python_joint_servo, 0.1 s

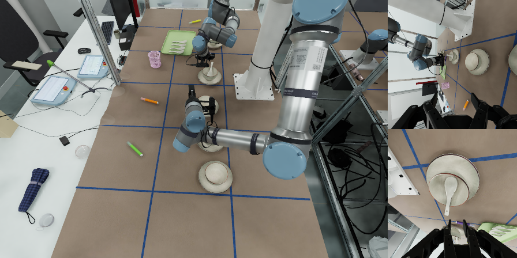R joints 24 -34 88 -142 104 337, 337 -132 130, -20 -59 -78, 98 -14 -14, 35. L joints -59 -96 -85 -208 -138 62, 425 377 271, 10 -89 -45, -6 44 -89, 87. Camera 385 1103 1016, 2 -57 -82, -100 -4 0
right.servo_j([0.413, -0.592, 1.537, -2.478, 1.812, 5.876])
right.gripper.move(0.035)
left.servo_j([-1.033, -1.680, -1.489, -3.638, -2.407, 1.080])
left.gripper.move(0.087)

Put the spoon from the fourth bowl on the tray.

right.servo_j([0.370, -0.499, 1.448, -2.532, 1.811, 6.029])
right.gripper.move(0.034)
left.gripper.move(0.088)
